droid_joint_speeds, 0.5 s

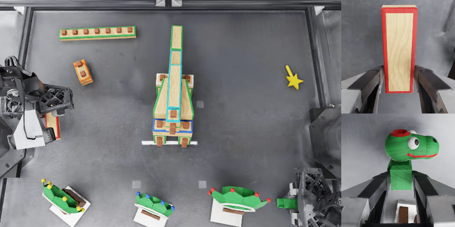R joints 47 -11 54 -13 44 -122, -152 -287 52, 4 13 -99, -100 4 -4, 21. L joints 21 -21 60 1 52 100, 65 302 60, 0 4 -100, -18 98 3, 31. Camera -156 -1 806, 29 0 -96, 0 -100 0

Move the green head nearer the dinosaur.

[-0.25, -0.55, -0.13, 0.08, 0.68, 0.03, 1.00, 0.39, 0.38, -0.66, -0.01, 0.27, 0.53, 1.00]
